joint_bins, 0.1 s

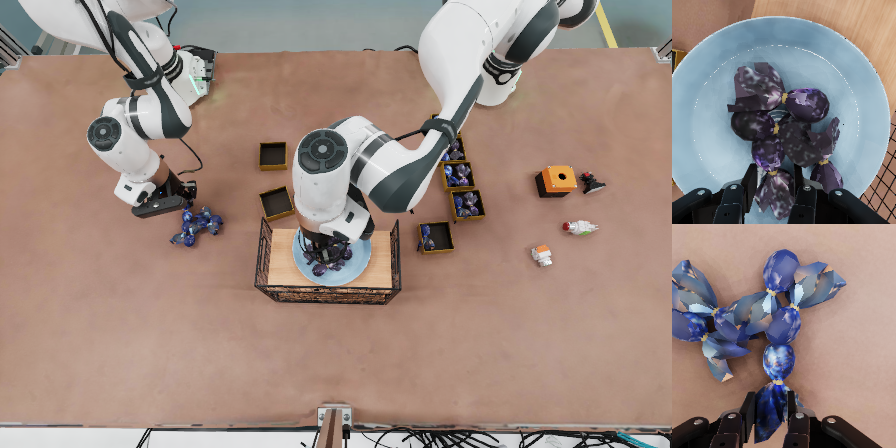R joints 22 10 -9 -150 8 160 -10, 422 -434 34, 0 1 -100, 27 -96 -1, 30. L joints -41 54 -5 -51 6 113 -152, 607 -28 189, 12 -8 -99, 95 30 9, 35. Camera 825 29 934, -35 -2 -94, 0 100 -2

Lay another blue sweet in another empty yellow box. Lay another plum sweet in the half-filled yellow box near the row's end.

128 128 128 128 128 128 128 84 128 128 128 127 127 128 129 99
